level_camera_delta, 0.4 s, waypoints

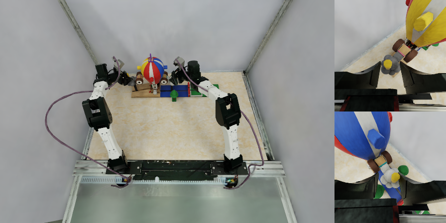R 9 793 713, -74 31 59, 63 2 78, 60. L -294 798 724, 67 34 66, 71 -5 -70, 59. Camera 972, -3 87 49, 100 4 0

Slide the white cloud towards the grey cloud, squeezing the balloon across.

R524494516502511498499 L500489507506499501501
